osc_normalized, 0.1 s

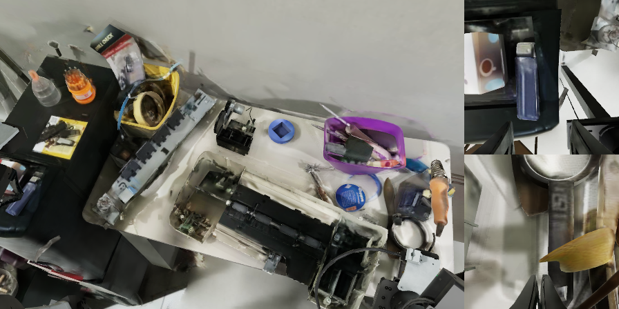R 238 -323 51, 54 -9 -84, -8 -100 6, 5. L 182 399 236, 15 -1 -99, -5 -100 0, 41. Camera 57 -33 816, 44 12 -89, 25 -97 0

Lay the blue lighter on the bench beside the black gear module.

[-0.002, 0.000, -0.003, 0.000, 0.000, 0.000, 0.91, 0.000, 0.000, 0.000, 0.000, 0.000, 0.000, 0.19]
